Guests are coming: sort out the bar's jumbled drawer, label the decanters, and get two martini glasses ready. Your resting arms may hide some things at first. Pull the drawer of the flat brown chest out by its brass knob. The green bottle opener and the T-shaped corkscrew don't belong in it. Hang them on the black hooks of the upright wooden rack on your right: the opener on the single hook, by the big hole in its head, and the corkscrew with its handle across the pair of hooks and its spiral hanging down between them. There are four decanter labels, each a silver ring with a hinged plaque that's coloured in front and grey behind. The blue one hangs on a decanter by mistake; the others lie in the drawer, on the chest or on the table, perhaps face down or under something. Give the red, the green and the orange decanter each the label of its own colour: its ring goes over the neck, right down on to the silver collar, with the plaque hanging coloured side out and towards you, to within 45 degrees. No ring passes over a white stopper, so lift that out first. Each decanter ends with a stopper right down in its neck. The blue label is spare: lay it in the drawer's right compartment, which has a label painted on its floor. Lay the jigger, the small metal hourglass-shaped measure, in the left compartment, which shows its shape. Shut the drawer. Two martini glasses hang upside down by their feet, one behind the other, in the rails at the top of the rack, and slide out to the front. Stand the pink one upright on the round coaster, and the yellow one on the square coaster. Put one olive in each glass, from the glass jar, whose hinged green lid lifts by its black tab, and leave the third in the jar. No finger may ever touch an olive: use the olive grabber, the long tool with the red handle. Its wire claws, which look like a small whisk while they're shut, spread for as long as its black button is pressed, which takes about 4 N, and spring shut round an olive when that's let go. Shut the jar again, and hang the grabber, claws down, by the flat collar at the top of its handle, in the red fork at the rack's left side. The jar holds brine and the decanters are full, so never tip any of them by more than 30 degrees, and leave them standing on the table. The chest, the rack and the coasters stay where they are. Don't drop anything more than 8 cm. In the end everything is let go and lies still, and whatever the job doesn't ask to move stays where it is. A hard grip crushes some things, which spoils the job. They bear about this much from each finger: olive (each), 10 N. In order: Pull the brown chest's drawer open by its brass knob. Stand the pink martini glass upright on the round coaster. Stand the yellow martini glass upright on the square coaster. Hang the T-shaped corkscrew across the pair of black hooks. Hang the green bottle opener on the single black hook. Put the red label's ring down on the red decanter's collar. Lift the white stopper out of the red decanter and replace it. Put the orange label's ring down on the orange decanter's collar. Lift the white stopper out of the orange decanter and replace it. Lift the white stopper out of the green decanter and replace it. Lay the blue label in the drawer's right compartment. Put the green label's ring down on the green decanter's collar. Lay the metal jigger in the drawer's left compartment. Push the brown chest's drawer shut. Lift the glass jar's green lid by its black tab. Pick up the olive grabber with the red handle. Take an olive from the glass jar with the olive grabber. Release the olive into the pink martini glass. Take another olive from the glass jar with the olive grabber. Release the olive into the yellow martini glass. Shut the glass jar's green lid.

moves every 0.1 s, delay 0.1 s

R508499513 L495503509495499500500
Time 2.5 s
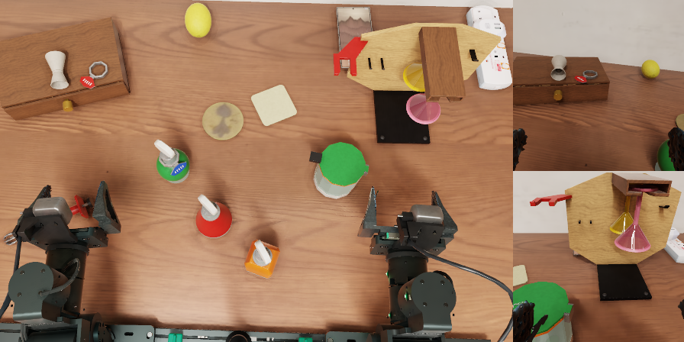C571 R561673305508511599599492493095 L427674307494511599600493507095

R516498525 L491507517491498499500
R513507522496499500500 L493507515491499499500
R509512523496495501500 L492499516492499500500
R511496528504494501500 L491488521495500500500
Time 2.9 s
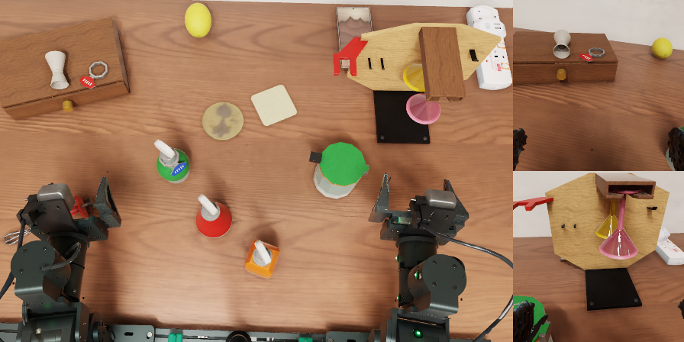C571 R567672311511510599599493489095 L425681311492525597599492510095

R516502534502495503500 L488490526492499500500
R515505537501494505500 L487494528490499500500
R516493540505494505500 L487492530490499501500
R516488539507495505500 L487488530493499501500
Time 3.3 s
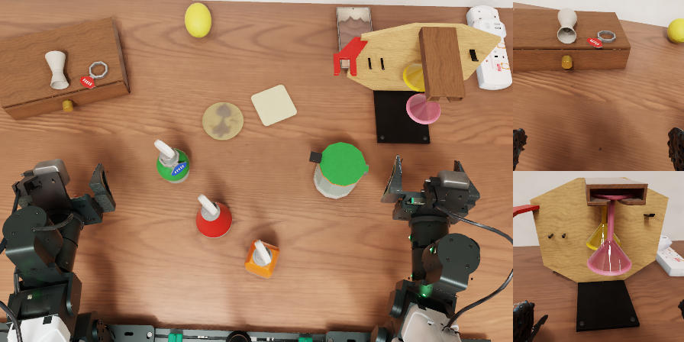C571 R574674321510507599599496491095 L422684318490540591599492514095

R511488535506495504460 L484491533491498501500
R507490533505496503460 L481495536487498501500
R504489524504497502460 L485493529491498502500
R503489522504499501473 L484493530492498502460
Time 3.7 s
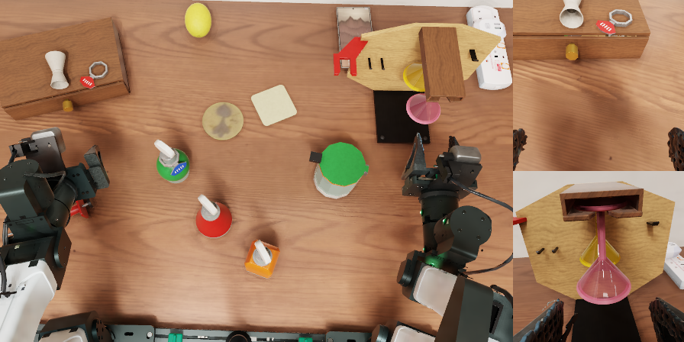C571 R578674331506505600600500494051 L418688328489556582598494517095

R501489522504499500485 L481496533489497501460
R502490519503499500500 L482495529492497502466
R500490514503499500500 L480494531491497502484
R500489509503500500500 L479496533488497502493
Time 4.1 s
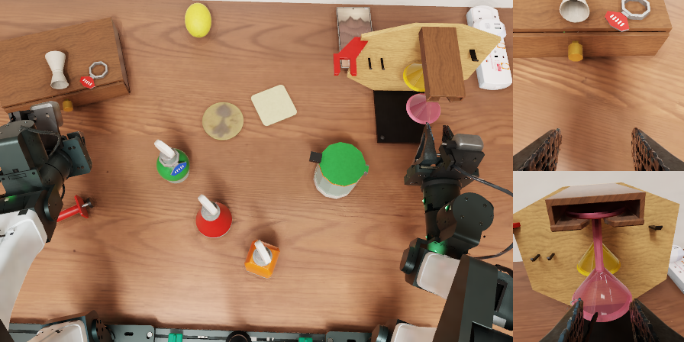C571 R579674335505504600600501494030 L415691336489569572598495520045

R500491508 L481494530492497503500
R500491508 L481495529494497503500
R501491508503500499500 L482496525493497503500
R501493506 L481497528492497502500
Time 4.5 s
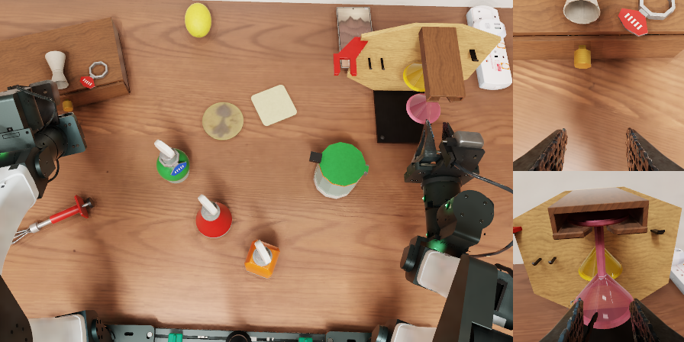C571 R578673336505503600600501495030 L411693343488579561597497522041

R501497503 L484499523496498503500
R501498501 L486499521499499503500
L489500516500499503500
L490497514501499503500
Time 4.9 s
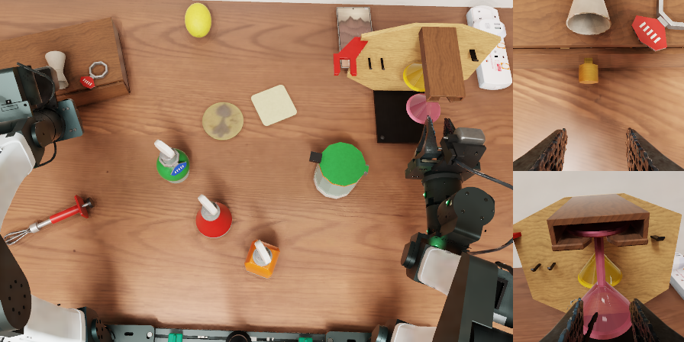C571 R579672337505502600600501495030 L408696349488583554597499524041

L491496512502499503500
L491496512502499503500
L491497513503499503500
L491498514503499503500
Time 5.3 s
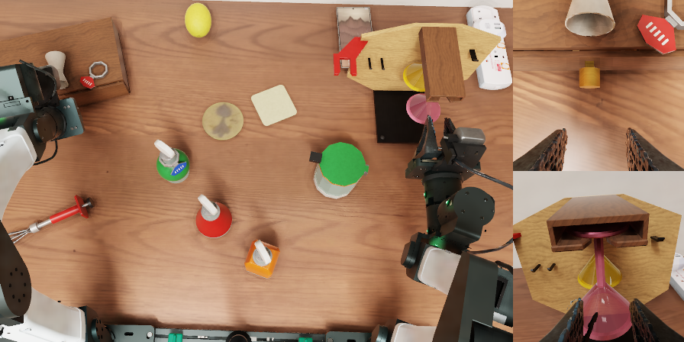C571 R579672337505502600600501495030 L408698350487584553597499524041

L492497513503499503500
L492496511502499503500
L493492510503500503500
L493490510503500503500
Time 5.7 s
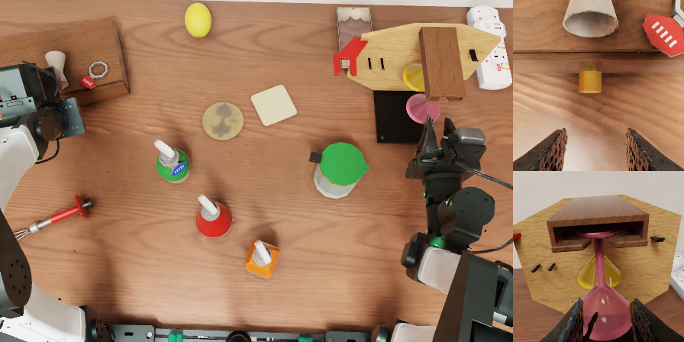C571 R579672337505502600600501495030 L407700351487584552597500524041

L493490510503500502500
L493490510503500502500
L494493507502500502500
L496497503
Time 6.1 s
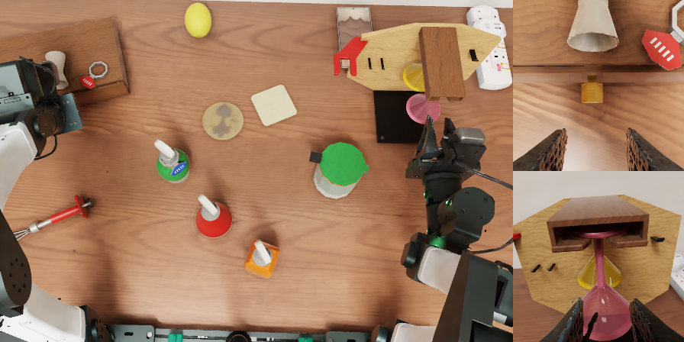C571 R579672337505502600600501495030 L406698353486583554597500524041

L498500501
hold
hold
hold
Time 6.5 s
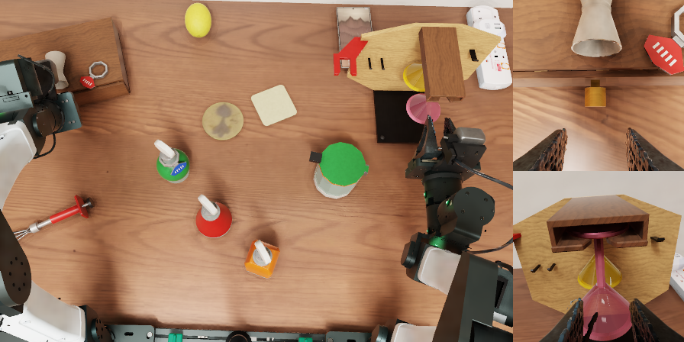C571 R579672337505502600600501495030 L406698354485583554597501524041

hold
R499499508 L499505504
R498499515 L498510508501499500500
R498498524 L497517512
R497500529500500501500 L496521512
R499501530 L497520512
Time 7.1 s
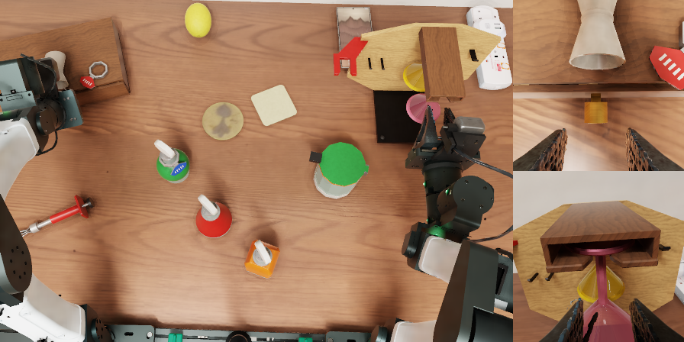C571 R579670343504500600600500496030 L405702357485582556597501524041

R500503528 L497517510
R500503517 L498511507
R499503508 L499507505
R499504502 L499503502
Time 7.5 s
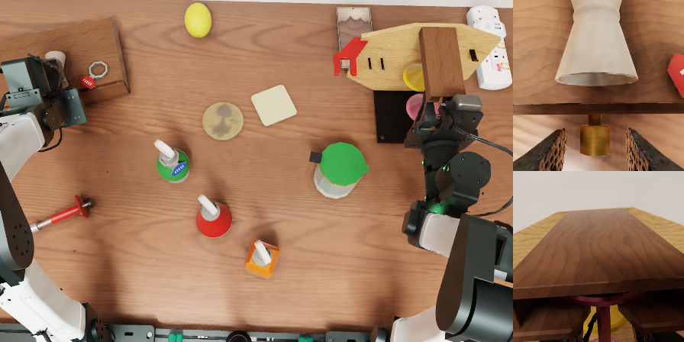C571 R579670351505499600600500495030 L404707361485582555597502524041

R498504501
R498504501 L500501500500498499460
R498504501 L501501500500498499460
R499503501 L501501500500499499483
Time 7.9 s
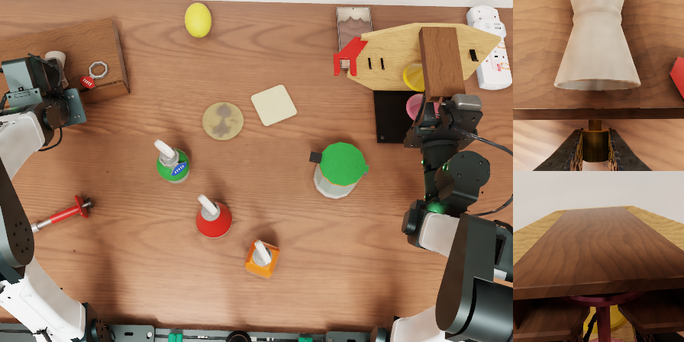C571 R579670351505500600600501495030 L403708361485582555597502524018

R499502501 L501501500500499499483
L500501500500499499483
hold
hold
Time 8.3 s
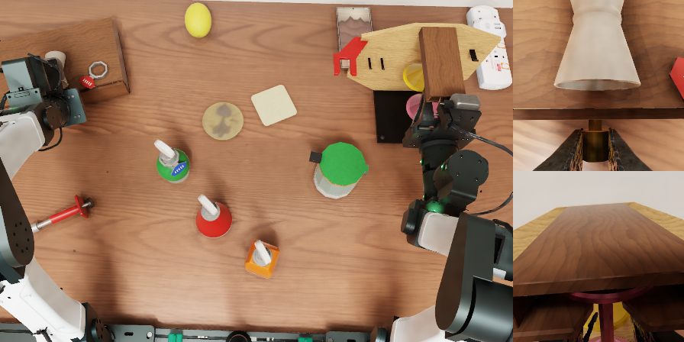C571 R579671351505501600600501495030 L403708361485582555597501524018

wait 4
L504499500
L508497500501501500490
L512495494
L513493487
L517494473
L520495459
L519495463
L519495462
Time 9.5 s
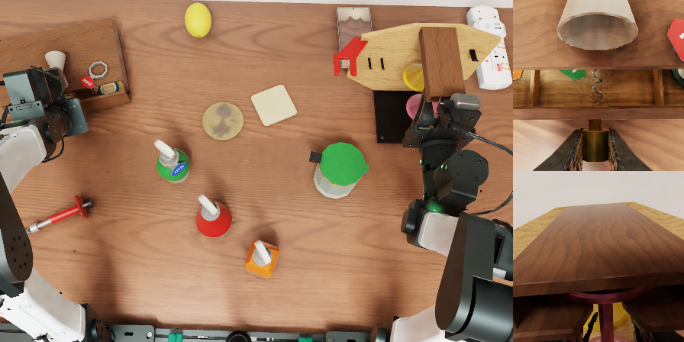C571 R579671351505501600600501495030 L405708354484582555597502525018

L520495458
L519495462
L519496461
L519496458
